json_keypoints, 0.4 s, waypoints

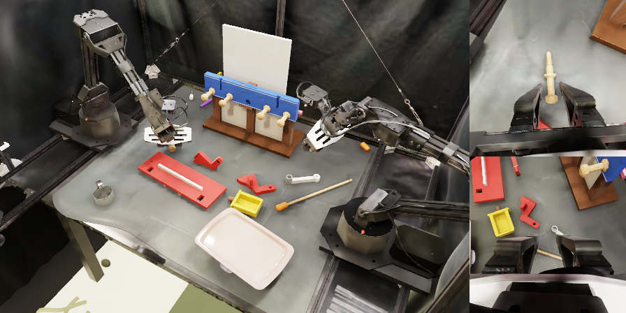R 64 -266 214, 18 55 -82, 96 -28 2, 24. L 66 208 19, 54 31 -78, 51 -86 1, 31. Camera -682 -461 855, 64 36 -68, 49 -87 0
{"right": {"points": [42.2, -332.2, 312.0, 43.2, -260.1, 213.6, 85.1, -272.4, 214.7]}, "left": {"points": [1.4, 170.4, 112.8, 78.8, 185.4, 18.8, 52.9, 229.7, 18.5]}}

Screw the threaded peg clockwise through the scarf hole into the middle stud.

{"right": {"points": [42.2, -332.4, 311.8, 42.5, -260.0, 213.6, 85.6, -272.6, 214.7]}, "left": {"points": [4.0, 170.9, 110.7, 81.7, 185.7, 16.8, 55.4, 230.6, 16.5]}}
